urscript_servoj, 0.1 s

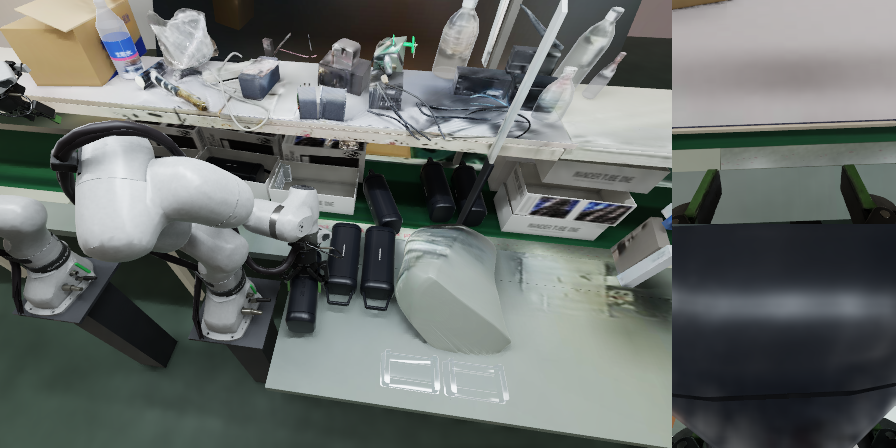R joints -24 -30 -51 -173 -62 121 -23, 14 -549 80, -46 -3 -89, 9 -100 -1, 90. L joints 4 -63 6 -160 2 127 10, 351 358 403, 50 1 -87, 0 -100 -1, 91. Camera -441 -712 1004, 62 8 -78, 13 -99 0
servoj([-0.4156, -0.5284, -0.8922, -3.0277, -1.0837, 2.1192, -0.3972]) # right
rq_move(2) # right
servoj([0.0775, -1.1070, 0.1023, -2.7879, 0.0299, 2.2079, 0.1710]) # left
rq_move(0) # left

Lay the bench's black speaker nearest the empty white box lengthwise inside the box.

servoj([-0.4142, -0.5957, -0.8429, -3.0169, -1.0351, 2.0370, -0.4339]) # right
rq_move(115) # right
